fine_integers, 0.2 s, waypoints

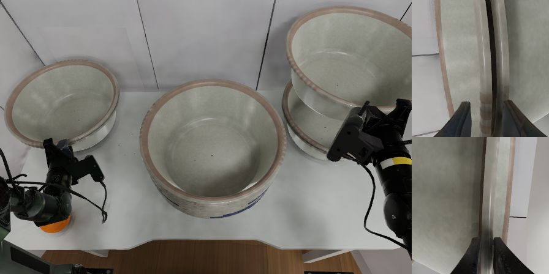R 330 -334 360, 97 -13 -21, 21 -3 98, 7. L 349 419 148, 89 32 -32, -30 -10 -95, 22. Camera -5 -2 804, 51 2 -86, 2 -100 -1
32973,-33409,35989,14323,12526,10211,731,34946,41866,14846,-16209,11430,-8153,2206

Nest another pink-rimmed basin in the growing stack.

31683,-28954,38543,13773,13886,10857,0,35327,42013,14941,-16215,11435,-8189,2152
